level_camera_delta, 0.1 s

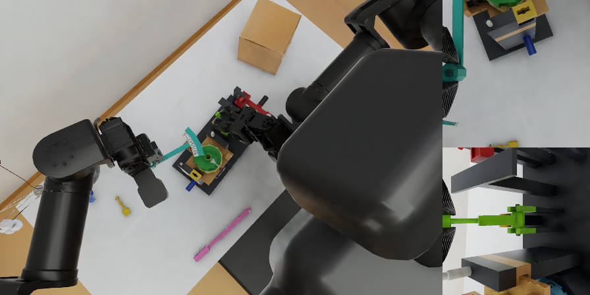R -6 873 272, -54 73 42, -61 0 -79, 14. L -187 811 122, 0 100 0, -86 0 -50, 20. Camera 1049, 0 98 20, 100 0 0

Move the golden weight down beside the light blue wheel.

R503498498503500502486 L500500500500500500481
